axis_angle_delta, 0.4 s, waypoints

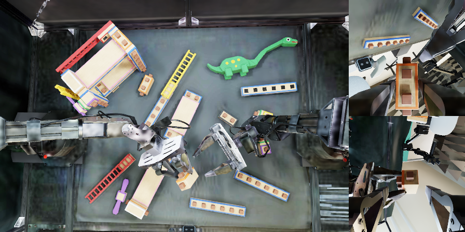R -75 -38 166, -55 81 22, -84 -53 -14, 60. L -96 16 188, -54 -64 -54, 37 -76 53, 31. Camera -6 5 862, 10 6 -99, 0 -100 -6

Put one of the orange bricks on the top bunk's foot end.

right position: 3.0 -0.4 1.4; rotation: 0.07 -0.44 -0.90 7.8; gripper: 6.1
left position: 0.4 0.8 -0.6; rotation: -0.43 -0.67 -0.60 9.3; gripper: 0.0
